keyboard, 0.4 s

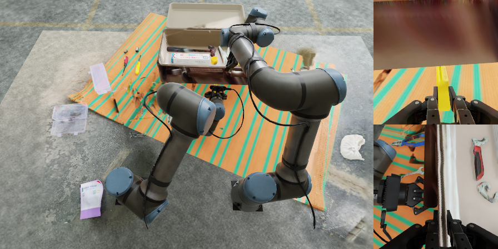R 217 848 815, -34 92 -16, 5 19 98, 16. L 168 1016 781, 9 53 84, 99 0 -11, 22. Camera 1034, -1 88 48, 100 1 0

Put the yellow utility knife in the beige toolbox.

R> x16 L> a5 r2 s25 x21
